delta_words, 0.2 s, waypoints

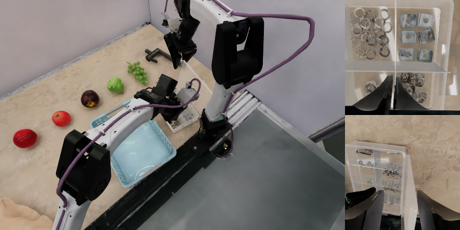R 28 529 532, -30 95 9, 81 20 55, 41. L 15 665 357, 50 81 30, 52 0 -86, 2. Camera 689, 0 88 48, 100 0 0

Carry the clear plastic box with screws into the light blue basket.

R left 21 down 4 away 17 tipaway 4 ccw 21 tipright 5 close 1 L left 1 down 14 near 7 tipnear 1 cw 1 tipleft 2 close 2
